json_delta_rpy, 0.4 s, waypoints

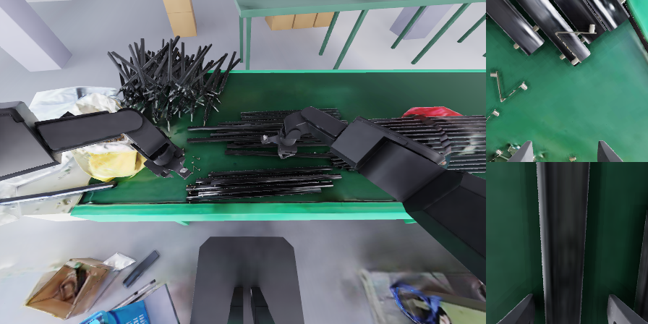R 600 -150 12, 0 0 -100, 100 -3 0, 45. L 463 261 106, 1 -1 -100, -81 59 -2, 39. Base. Camera 220 25 586, 50 0 -87, 0 -100 0

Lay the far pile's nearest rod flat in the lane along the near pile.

{"right": {"position": {"x": 0.3, "y": 0.1, "z": 0.3}, "rotation": {"roll": 0.0, "pitch": -0.1, "yaw": -0.2}, "grip": 0.00}, "left": {"position": {"x": 0.0, "y": 0.1, "z": -0.2}, "grip": 0.40}}
